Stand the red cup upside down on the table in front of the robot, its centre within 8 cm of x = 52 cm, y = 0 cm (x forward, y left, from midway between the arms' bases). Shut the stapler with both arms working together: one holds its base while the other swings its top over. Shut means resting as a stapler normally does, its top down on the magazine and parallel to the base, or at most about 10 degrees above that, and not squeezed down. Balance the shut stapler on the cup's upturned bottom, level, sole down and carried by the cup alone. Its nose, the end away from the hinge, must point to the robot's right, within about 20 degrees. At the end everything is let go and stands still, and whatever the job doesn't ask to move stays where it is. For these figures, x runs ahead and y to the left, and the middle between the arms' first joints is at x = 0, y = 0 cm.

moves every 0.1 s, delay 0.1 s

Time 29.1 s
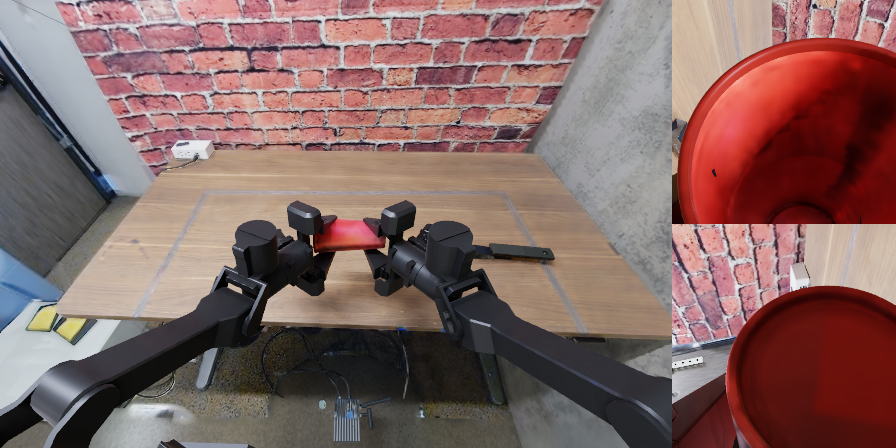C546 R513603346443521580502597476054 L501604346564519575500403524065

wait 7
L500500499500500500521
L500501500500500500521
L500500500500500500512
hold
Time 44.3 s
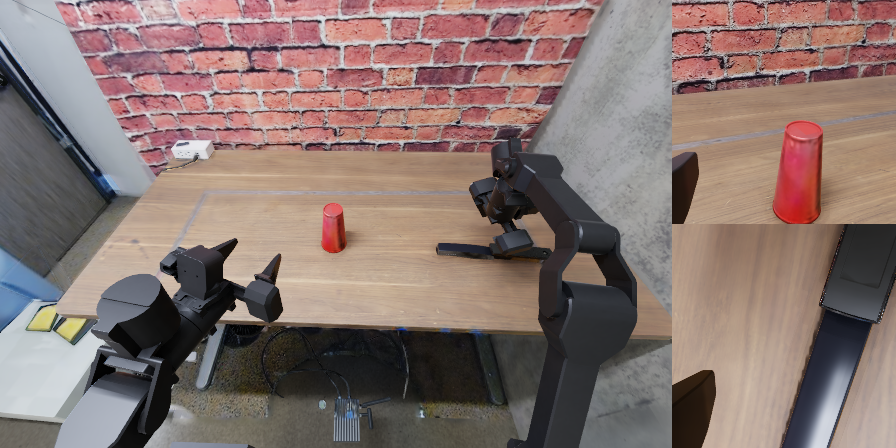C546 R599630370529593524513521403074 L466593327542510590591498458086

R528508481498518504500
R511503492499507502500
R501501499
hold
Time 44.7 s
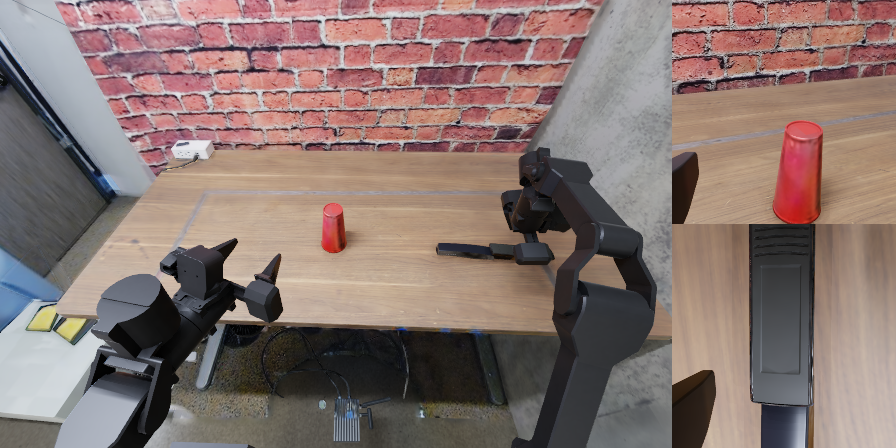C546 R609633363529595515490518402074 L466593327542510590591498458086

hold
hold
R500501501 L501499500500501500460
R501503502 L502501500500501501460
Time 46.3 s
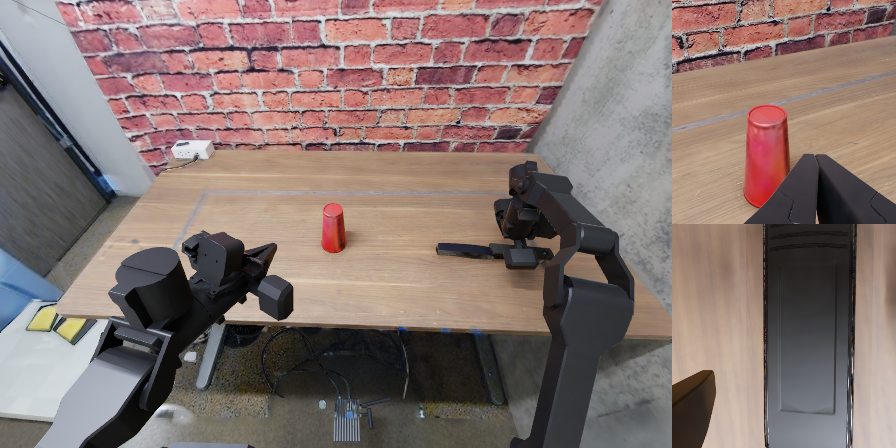C546 R612645368530594515489519402074 L474593328551521583585501448000

R503509501 L505500500498503501500
R503511502 L507500501498503502500
R502508502 L505500501
R503508501 L505501501498502502500
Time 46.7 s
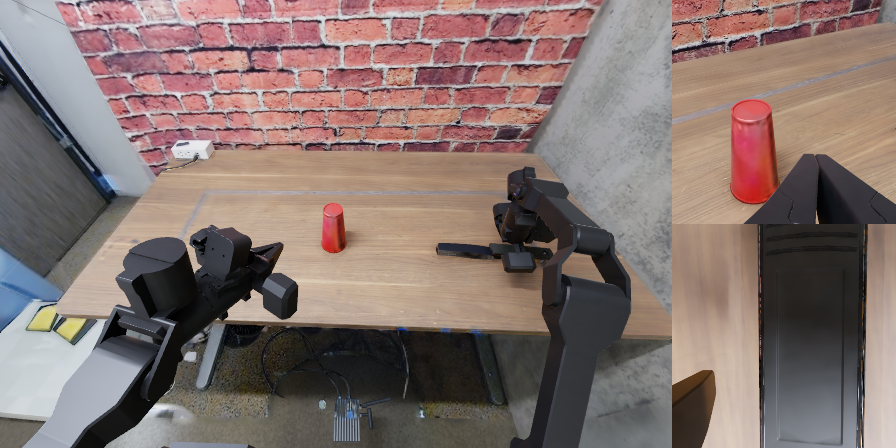C546 R613649369530594515489519402074 L476593328554524580583501444000

R503509502 L507499501498503502500
R502509502 L509499501497504502500
R502506501 L508500501497504502500
R501503501 L508500501497504502500
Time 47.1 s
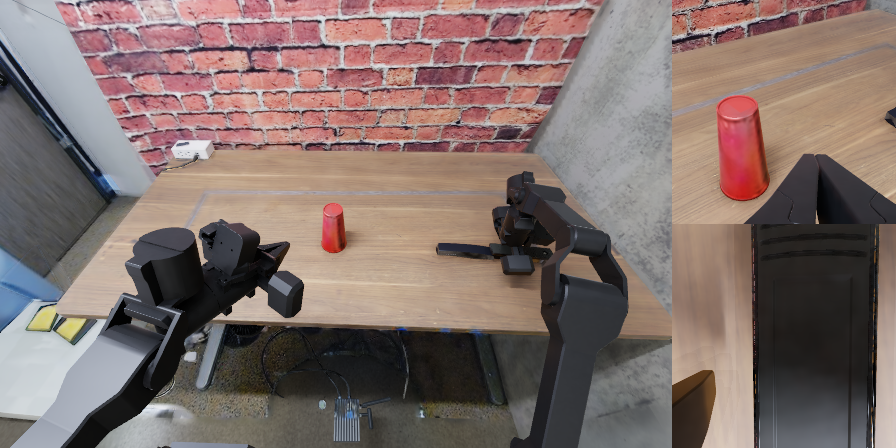C546 R614652369530594515489519402074 L479593328557528577580502441000

L509500501498504502500
R500500500500500500460 L509499501498504503500
R500500500500500500460 L509500501497504503500
R500500500500500500460 L509500501497504502500
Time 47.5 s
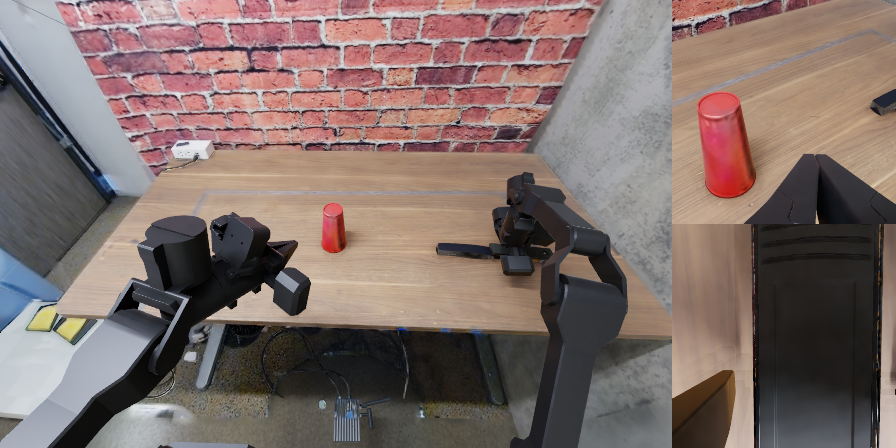C546 R614653369530594515489519402059 L482592328559532574577502437000

R500500500500500500463 L509500501497504502500
R500500500500500500469 L508500501497504503500
R500500500500500500470 L508499501498504503500
R500500500500500500470 L509500501498504502500
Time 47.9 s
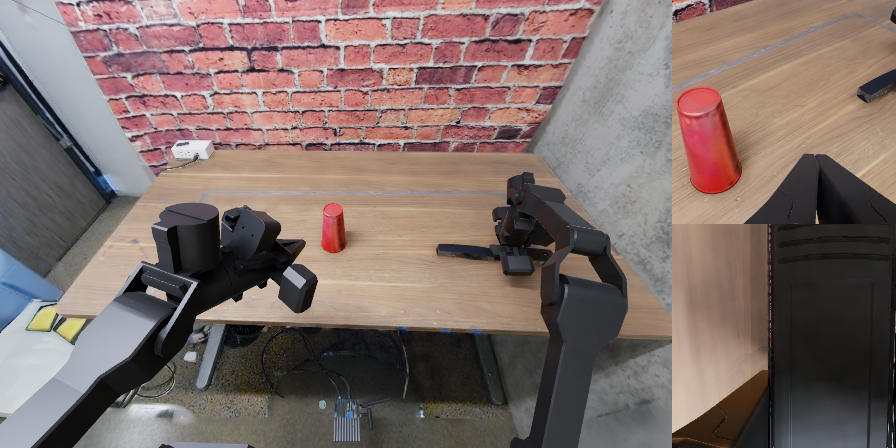C546 R614653369530594515489519402031 L485592329562538569573502432000

R500499500 L509500501497504502500
R499497500 L508500501497504502500
R500495500 L508500501497504503500
R500492500 L508500501498504502500
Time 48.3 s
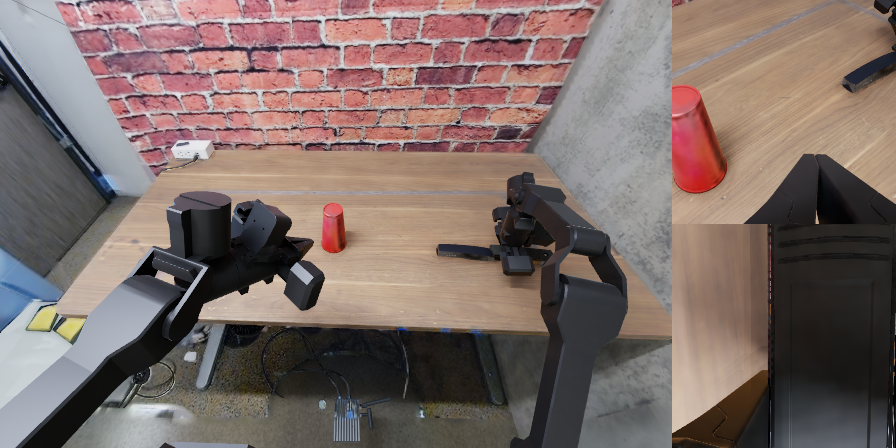C546 R614653369530594514489518402031 L488592329564542564570502429000

R500490501 L507500501498503502500
R500491501 L505500500498502501500
R500493501 L503500500499502501500
R500493500 L502500501
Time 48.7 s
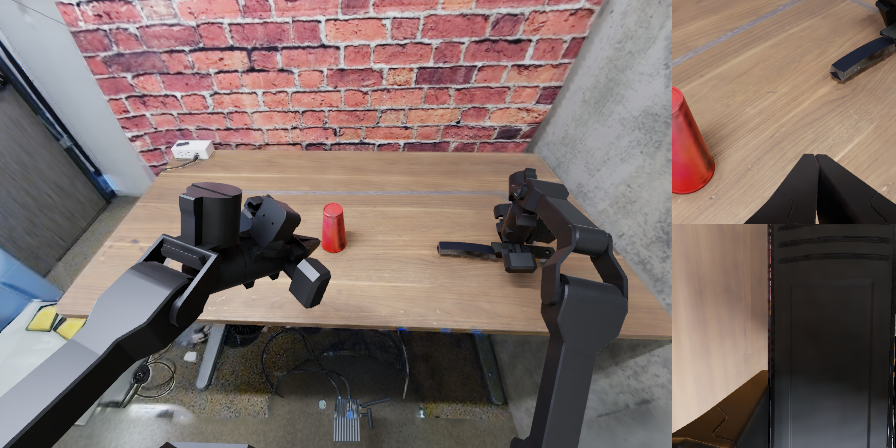C546 R614650369530594514489518402031 L491592329566545560566502425000

R500493501 L503500501499501501500
R500493501 L503500501
R500494501 L502499501499501500500
R500494500 L501500501
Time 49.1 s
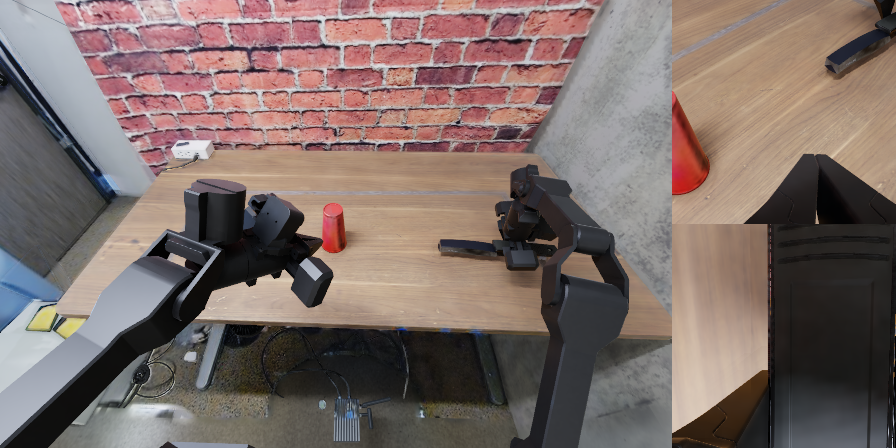C546 R614648369530594514489518402031 L492592329567547558565501424000

R500494500 L502500500500501501500
R500496501
R500495501
R500494501
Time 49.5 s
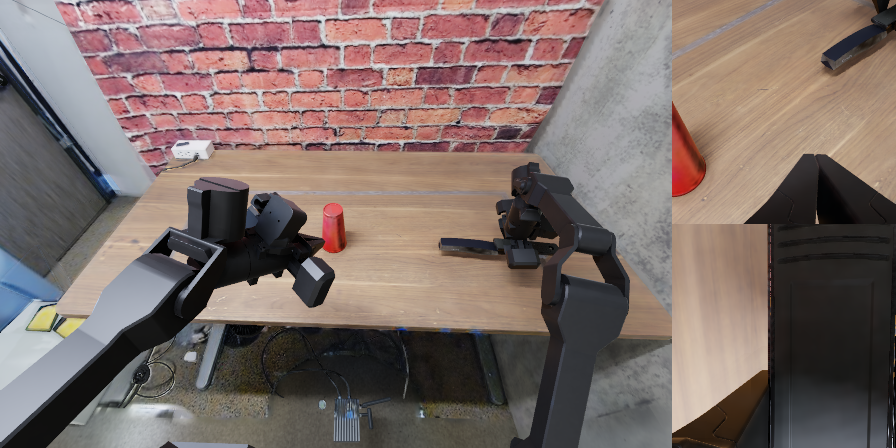C546 R614646369530594514489518402031 L493592329567547557564502423000

R500494500 L501500501
R500495500 L501500501499501500500
R500495501
R500494501
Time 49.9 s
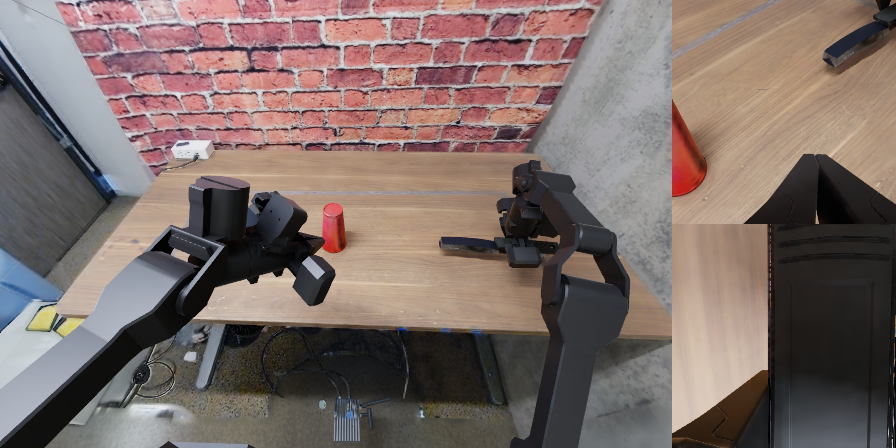C546 R614645369530594514489518402031 L493592329567547557564502423000

R500495500
R500497500
R500497501
R500498501
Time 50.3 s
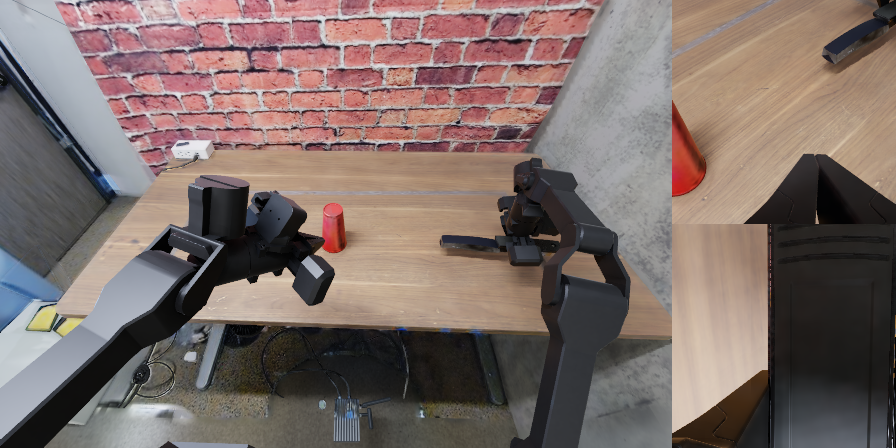C546 R614643369530594514489518402031 L493592329567548557564501423000

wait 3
R499500501
R497500504501498500490
R494499507503497500490
R491499511505496500490
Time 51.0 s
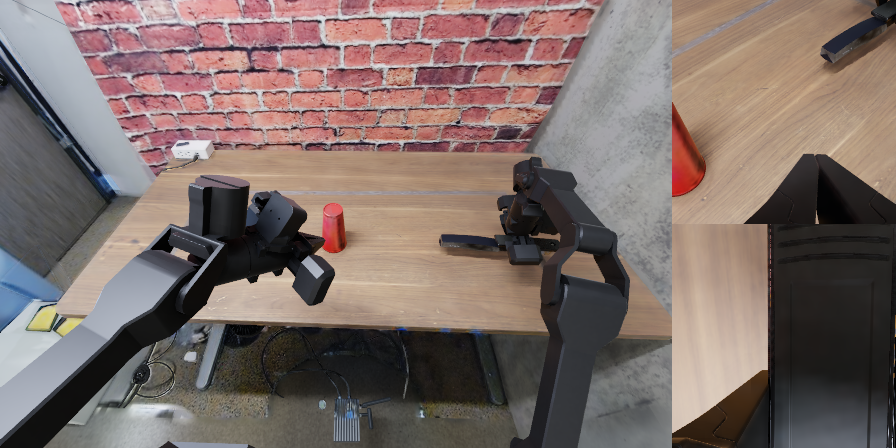C546 R613643370529594516490519402031 L493592329567548557564501423000

R488499514506494499490
R485498517507493499490
R481497520508491499490
R477496522509490499490
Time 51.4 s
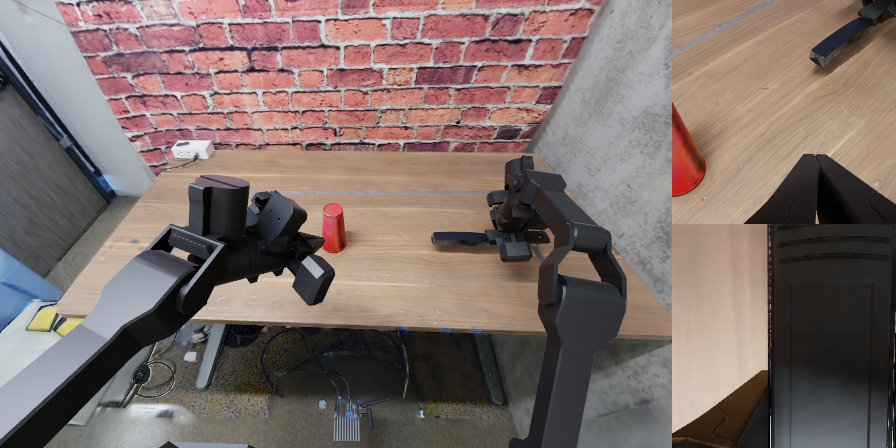C546 R609643375529593525497526404031 L493592329567548557564501423000

R474494523511489499490
R471493524512488499490
R468492524513486498490
R464489523514485498490
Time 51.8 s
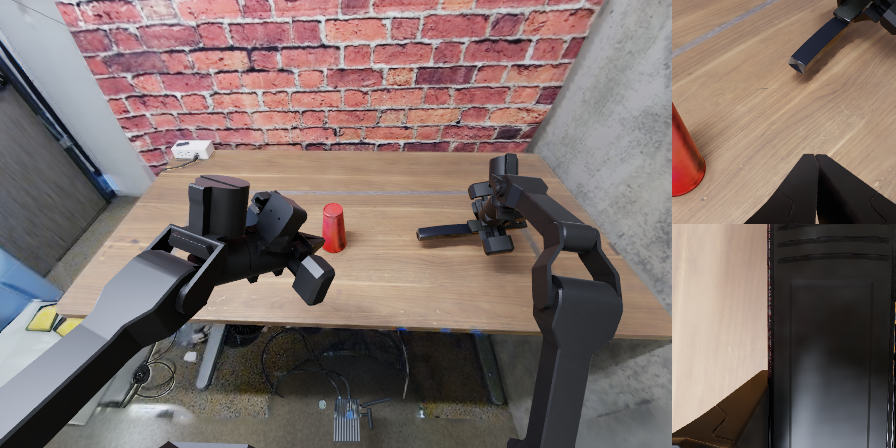C546 R599641384524587542512540409031 L493592329567548557564501423000

R461488522515485498490
R458485520515484498490
R455483517516484497490
R454481514517483497490
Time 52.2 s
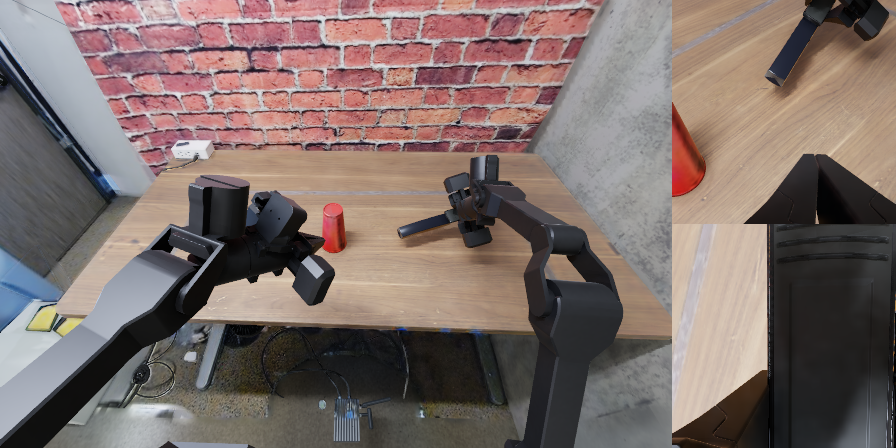C546 R582637394514575565533558426031 L493592329567548557564501423000

R452480510518483497490
R451477506518483497490
R450475501519483496490
R449474496519483496490
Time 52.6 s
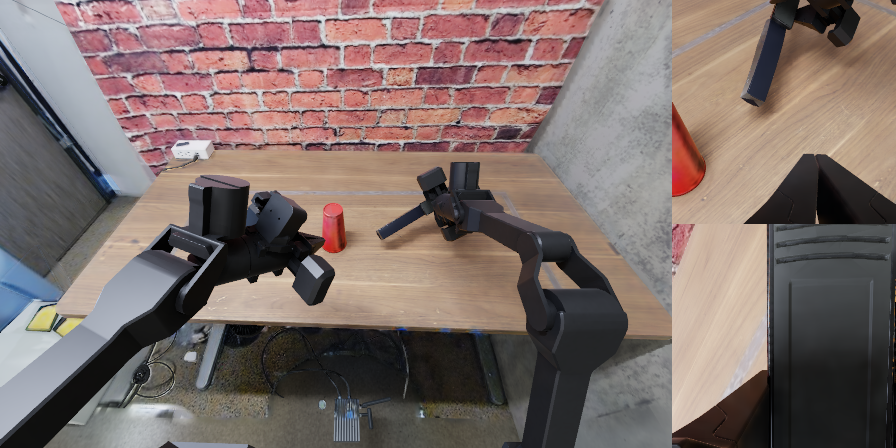C546 R563629398499556583550572452031 L493592329567548557564501423000

R450474491519483496490
R451472487519484496490
R452472482520484496490
R454472477520485497490
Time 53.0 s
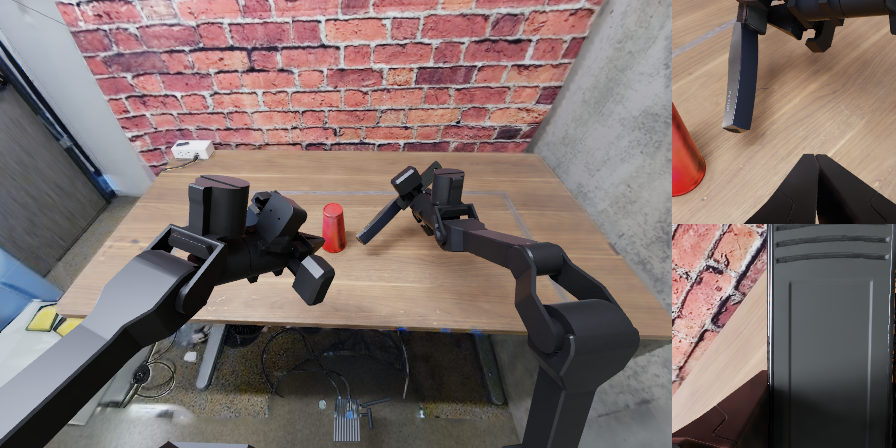C546 R543619394481533593562577486031 L493592329567548557564501423000

R456472473520485497490
R459472470519486497490
R463473467519487497490
R467475465519489497490
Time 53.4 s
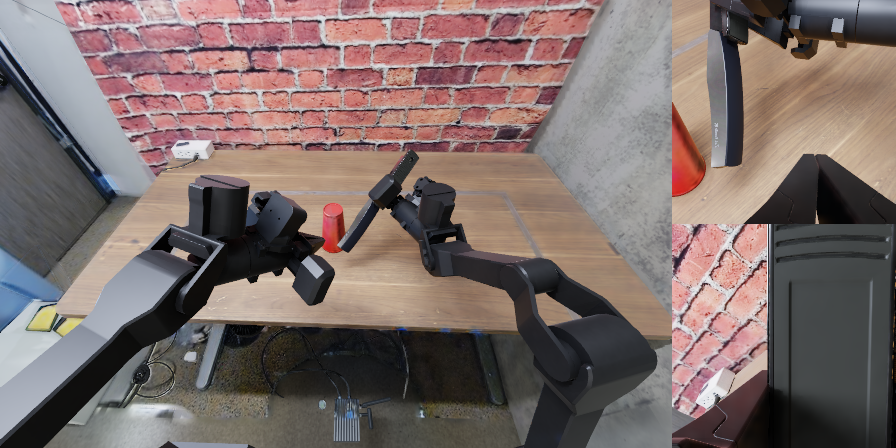C546 R528609386464511593564575516031 L493592329567548557564501423000

R470477463518489498490
R474478463517490498490
R477479463516491498490
R480481464515492498490
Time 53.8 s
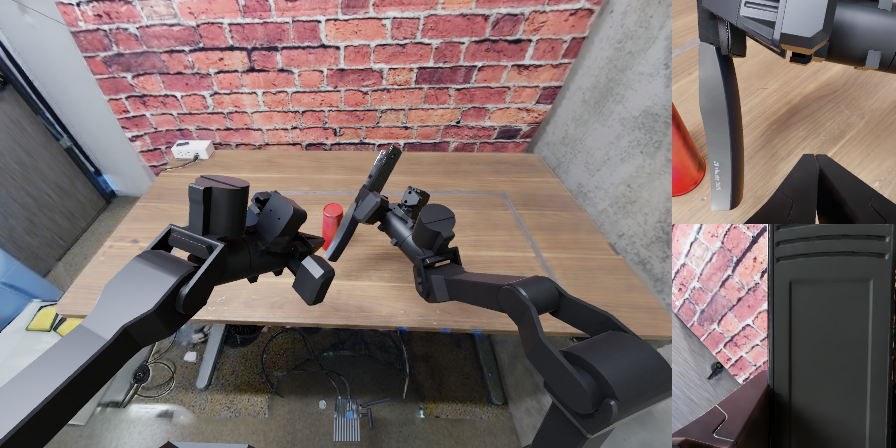C546 R514598370449488585561564546031 L493592329567548557564501423000

R483483465514492499490
R487485468513494500490
R489487471511495500490
R491490476509496499490
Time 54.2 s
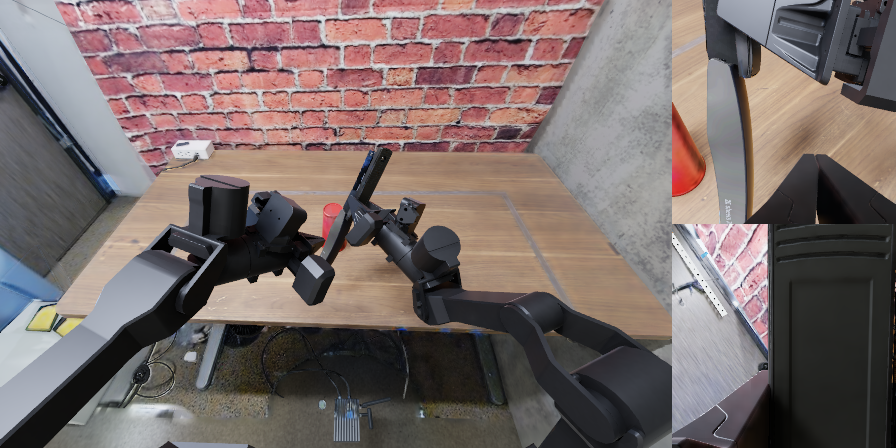C546 R508592357440473576556553563031 L493592329567548557564501423000

R494492481507496499490
R497494486505498500490
R498497492503499500490
R499499496
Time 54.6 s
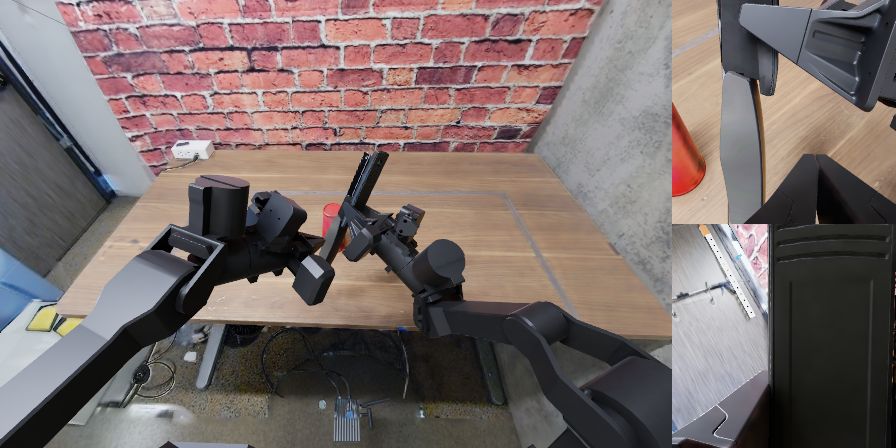C546 R505589350437467570554547570031 L493592329567548557564501423000

R500499499
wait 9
L500502500
L499503499
L499509498
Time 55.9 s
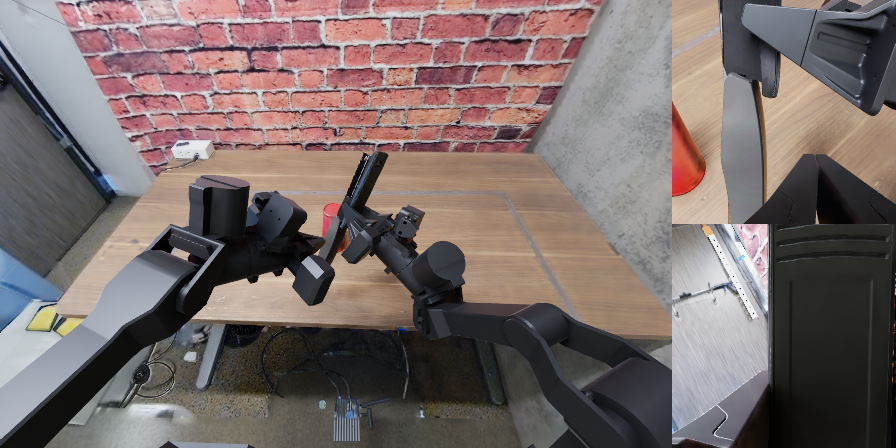C546 R505589350437466570554546571031 L493593329567548556564501423000

L498513498501500499500
L497515498
L498512499
L499511499501500499500
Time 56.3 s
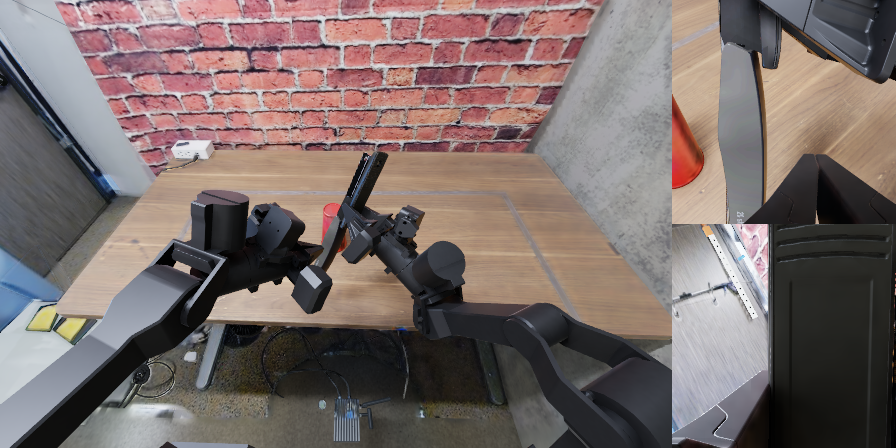C546 R505589350437466570554546571031 L492597329568547557564501423000

L499513499
L498516499501500499500
L498515499502500499500
L500515499501500498500
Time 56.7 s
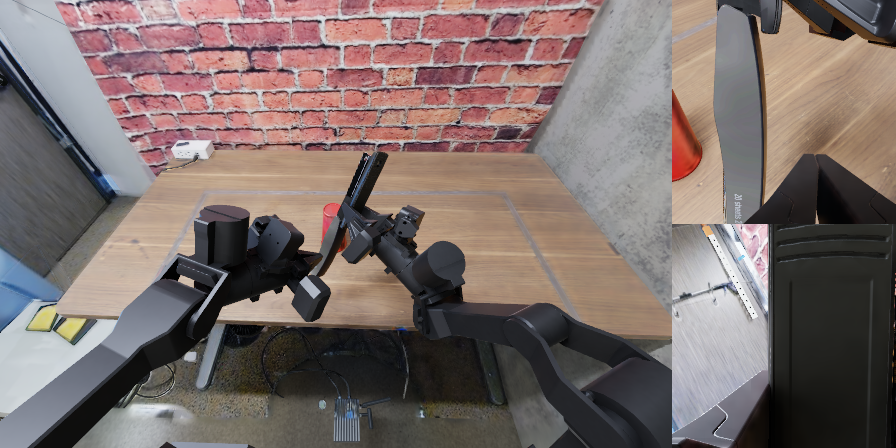C546 R505589350437466570554546571031 L492603328568545558564502423000

L500515500501500498500
L500515500
L500515500501500499500
L502515501502500499500
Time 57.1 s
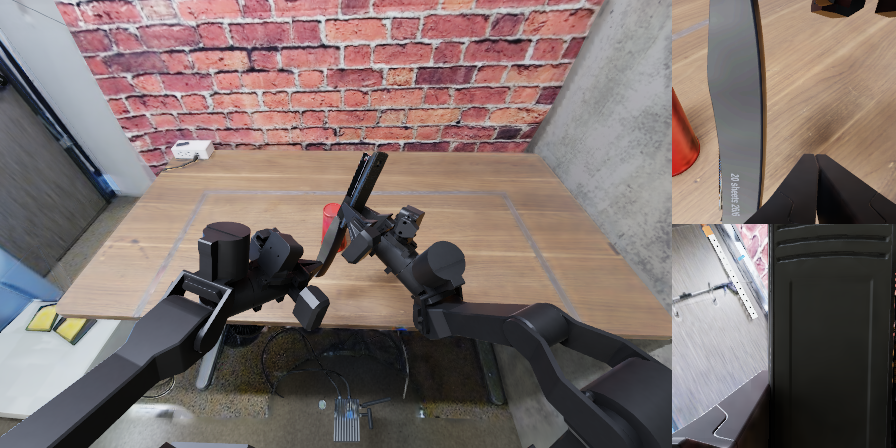C546 R505589350437466570554546571031 L491609328569542559564502423000

L503515502502500498500
L503515502502500498500
L502514502
L504513503502501498500
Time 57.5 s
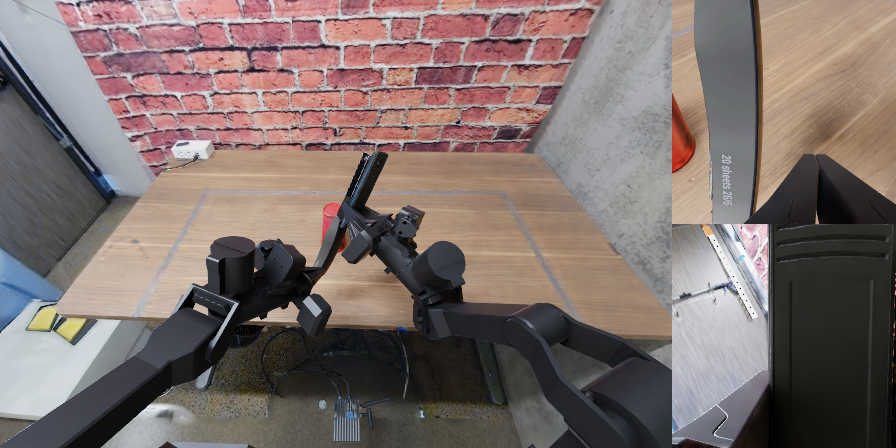C546 R505589350437466570554546571031 L492614329570539560564503423000

L505513504502501497500
L506514505502500497500
L506513505502500498500
L506511507502500498500
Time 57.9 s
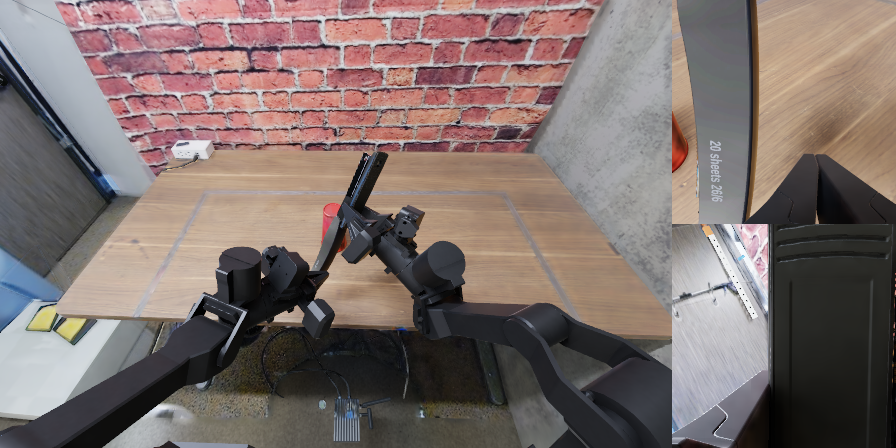C546 R505589350437466570554546571031 L495620331572535560563503423000

L505510509502500497500
L505510510502499497500
L503507507
L499503508501498501500
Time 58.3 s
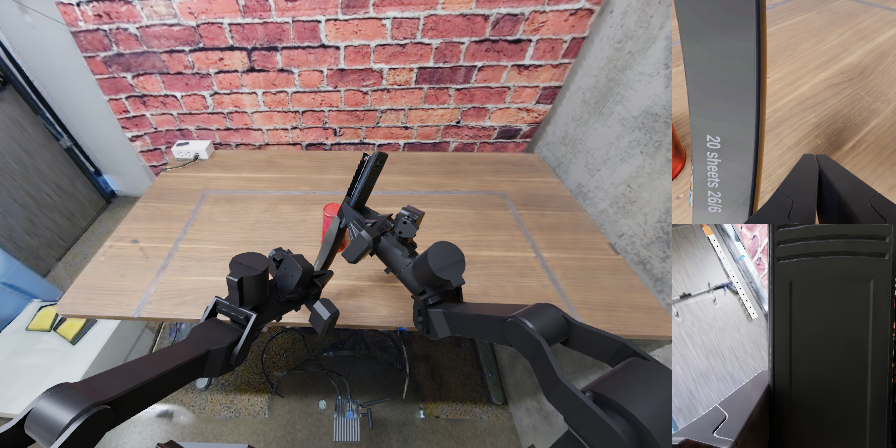C546 R505589350437466570554546571031 L497624334573531562564503423000

L495501510502497502500
L491499512501496502500
L491499512501496502500
L491498512501496502500
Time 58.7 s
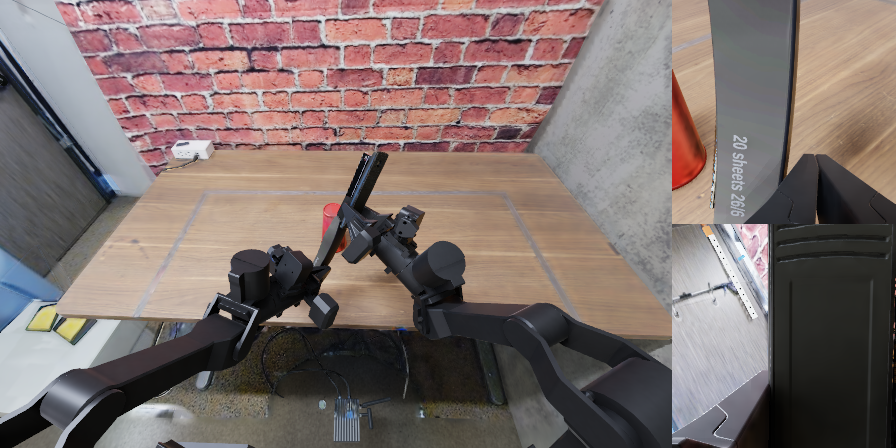C546 R505589350437466570554546571031 L494624338569532565567505426000

L491499512500497502500
L491497513500497502500
L493496513500497501500
L493495513501497501500
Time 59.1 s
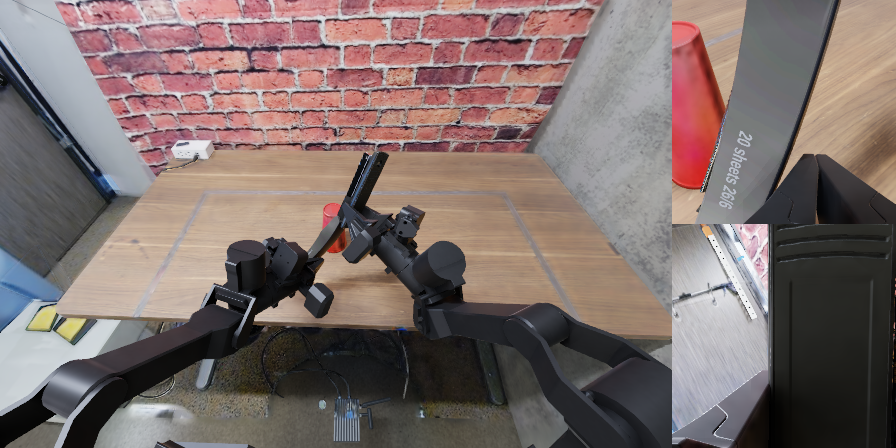C546 R505589350437466570554546571031 L491623343565533568570507429000

L493495513501498501500
L493494513500498502500
L495493512
L496493512500498501500
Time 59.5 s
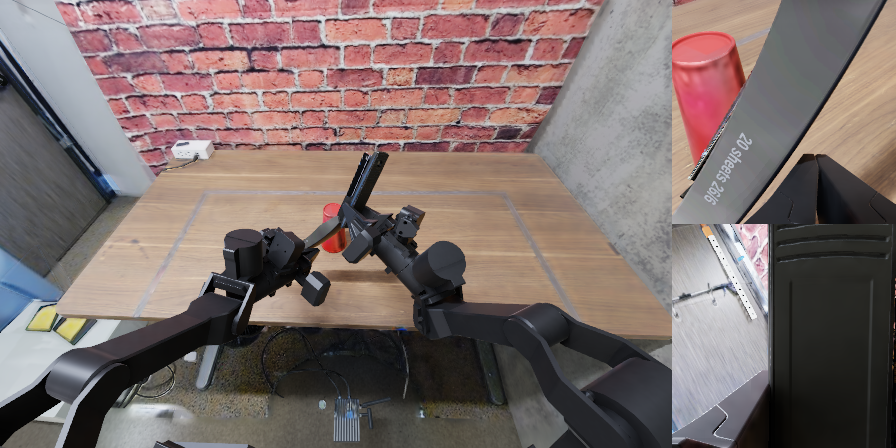C546 R505589350437466570554546571031 L488622348563534570572509431000

L495492512
L496490512500498501500
L496491512
L498490512
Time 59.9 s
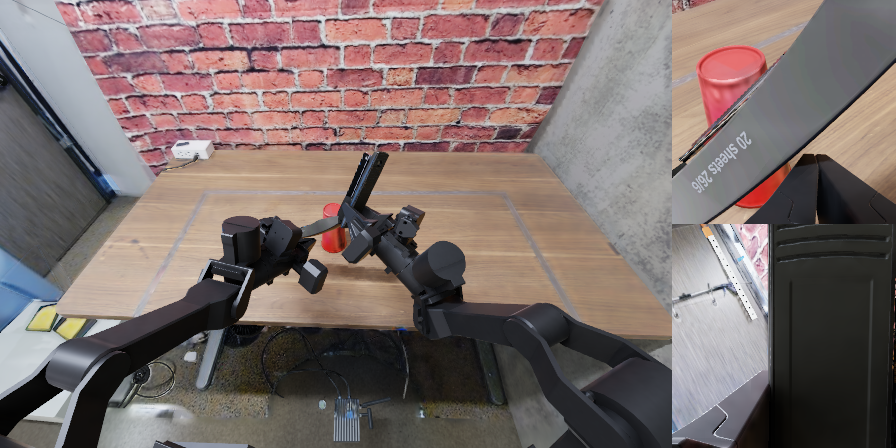C546 R505588350437466570554546571031 L487619353561535571574510433000

L500489511500499500500
L501488510
L501488510
L500488510
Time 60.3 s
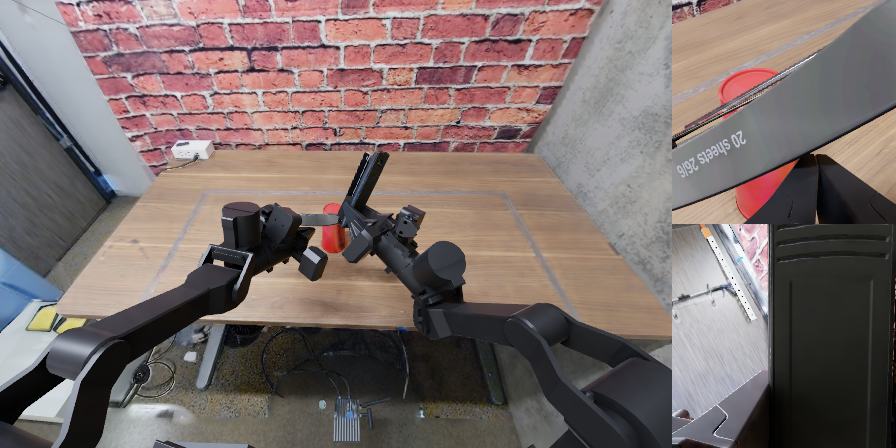C546 R506588350437466570554546571031 L486615357559535572575510434000

L501488509
L503487509
L502488509
L502487509
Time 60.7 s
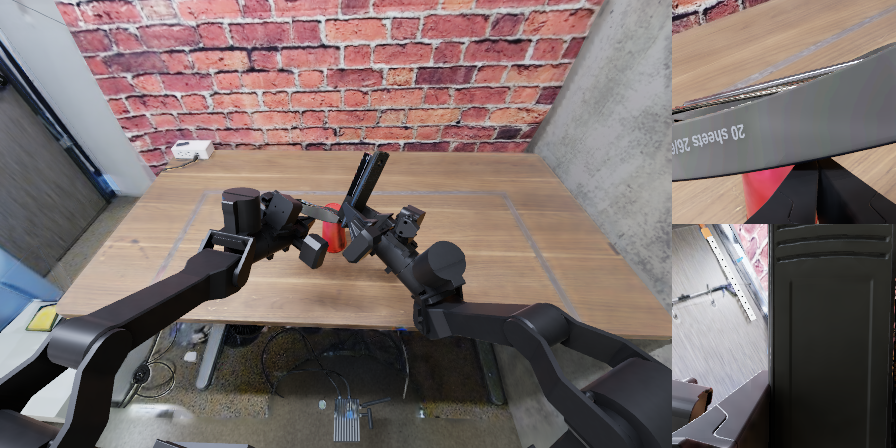C546 R506588350437466570554546571031 L486611361559535573575510434000

L502487508
L504487507
L505487506
L505487506
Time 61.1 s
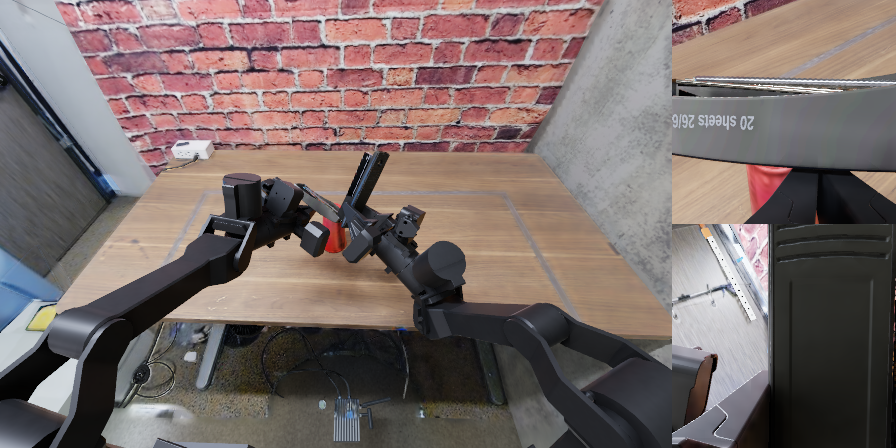C546 R506588350437466570554546571031 L487605364559535572575510434000

L505487506
L506486506
L506486506501501499500
L506486505
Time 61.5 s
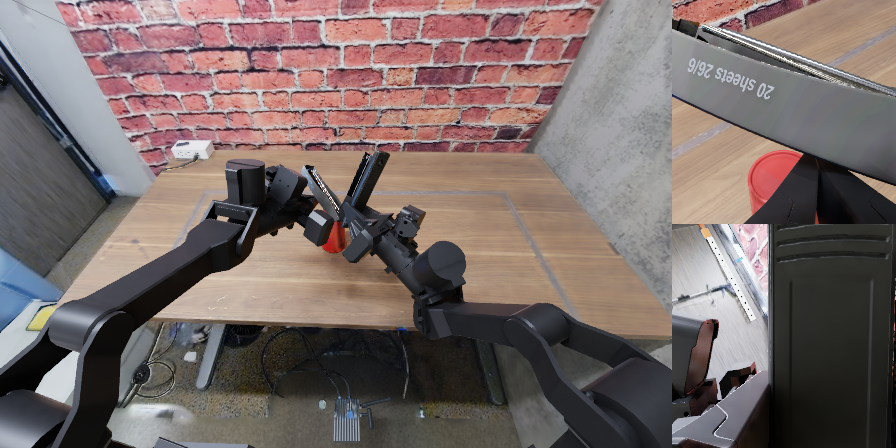C546 R506588350437466570554546570031 L489601366559535572574510434000

L505487505
L506486505
L506487505500501499500
L508487503
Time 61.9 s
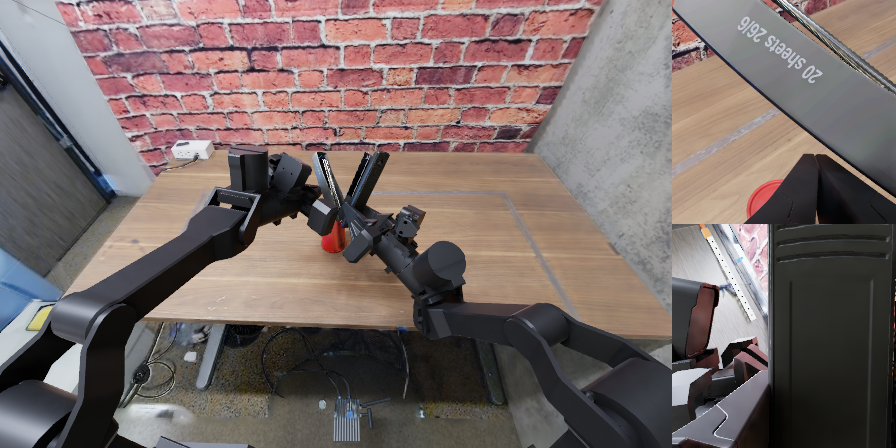C546 R506588350437466570554546571031 L492595369560534572574510433000

L509487501500502499500
L510487501
L509487501500502499500
L509487500
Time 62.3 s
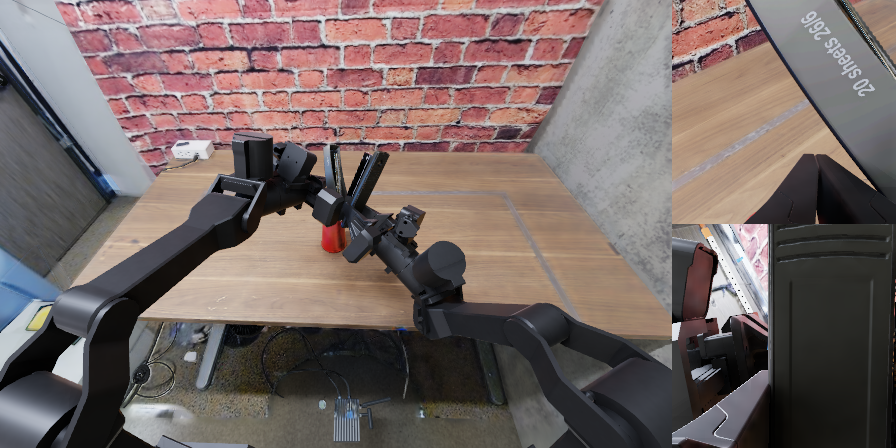C546 R506588350437466570554546571031 L495590370562534571572509432000

L510489499499502499500
L511489498499502498500
L511488498
L511490497500502499500
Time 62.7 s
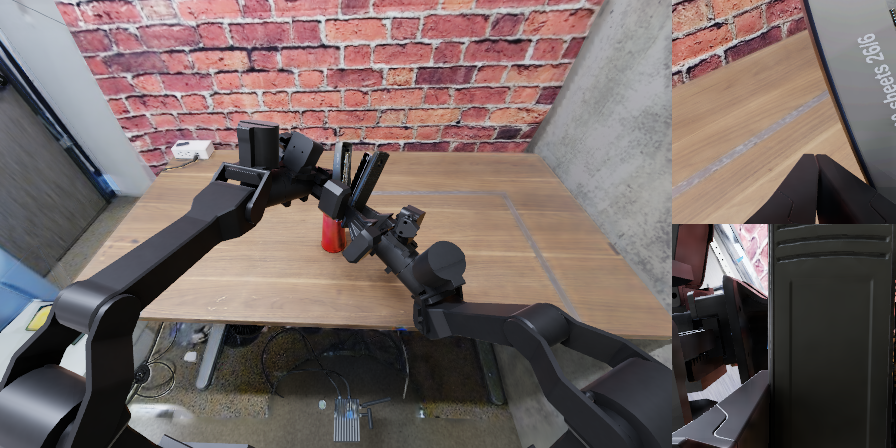C546 R506588350437466570554546571031 L498586370564533569571508430000

L511490495500503499500
L511491495500503498500
L513489494500503498500
L513489492500503499500
